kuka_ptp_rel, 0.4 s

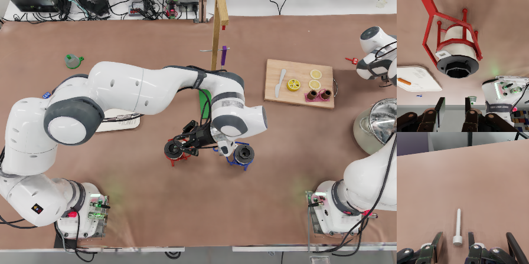R joints -17 48 -8 -92 -58 132 126, 589 -926 17, -15 -69 -71, -98 21 0, 36. L joints -39 44 -47 -87 31 64 -3, 189 108 192, -1 78 -62, -100 -1 0, 28. Camera -92 24 1045, 36 1 -93, 0 -100 -1

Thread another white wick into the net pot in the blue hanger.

R: PTP_REL {A1 -0.15, A2 0.24, A3 0.09, A4 0.27, A5 -0.10, A6 0.14, A7 0.11}
R: GRIP(0.4)
L: PTP_REL {A1 -0.05, A2 -0.12, A3 0.06, A4 0.10, A5 -0.05, A6 -0.13, A7 0.08}
L: GRIP(28.0)
